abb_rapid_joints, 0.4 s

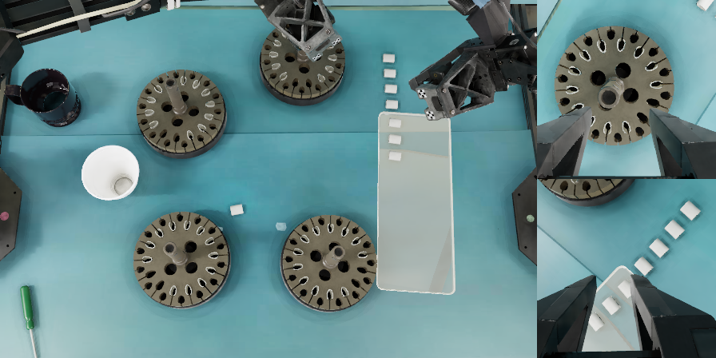R joints -37 -25 54 7 25 10, 178 -213 135, 32 50 -81, 64 -74 -20, 22. L joints 25 28 -20 3 57 -8, 254 -54 157, 23 -36 -91, -85 -53 -1, 38. Camera -157 6 797, 28 -1 -96, 0 -100 1
T_ROB_R: MoveAbsJ [-36.8,-25.3,54.1,6.8,25.3,10.1], vmax, fine, tool0;
T_ROB_R: g_MoveTo 22.0;
T_ROB_L: MoveAbsJ [25.0,28.5,-20.0,3.1,56.6,-8.1], vmax, fine, tool0;
T_ROB_L: g_MoveTo 38.0;

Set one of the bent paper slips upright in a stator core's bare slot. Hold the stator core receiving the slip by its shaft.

T_ROB_R: MoveAbsJ [-44.0,-9.6,42.5,7.8,36.0,14.0], vmax, fine, tool0;
T_ROB_R: g_MoveTo 21.2;
T_ROB_L: MoveAbsJ [25.4,31.7,-26.7,3.8,60.5,-9.4], vmax, fine, tool0;
T_ROB_L: g_MoveTo 37.7;
